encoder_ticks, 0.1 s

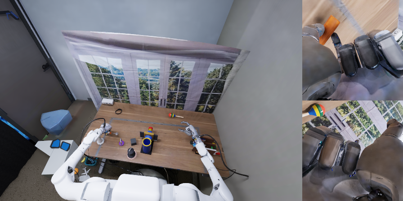R joints -61 -61 -14 -88 27 27 0, 578 -313 243, 35 87 -34, -93 37 -1, 70, tips -55 -128 228, -51 -213 228, -17 -148 123, 4 -150 118, 19 -160 112. L joints 56 68 12 -98 44 -8 -23, 558 401 80, 6 27 -96, 100 2 7, 16, tips -65 147 221, -66 174 223, -34 144 124, -13 145 122, 3 152 113. Camera -98 -29 1280, 69 1 -72, 5 -100 4
1351,1349,1890,1041,2355,2358,2053,70,-55,-128,228,-51,-213,228,-17,-148,123,4,-150,118,19,-160,112,2680,2820,2186,930,2552,1955,1783,16,-65,147,221,-66,174,223,-34,144,124,-13,145,122,3,152,113

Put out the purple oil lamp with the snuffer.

1351,1349,1890,1041,2355,2358,2053,72,-55,-129,228,-51,-213,228,-17,-148,123,4,-150,118,19,-160,112,2483,2708,2334,1091,2631,1872,1791,0,-65,147,221,-66,174,223,-34,144,124,-13,145,122,3,152,113
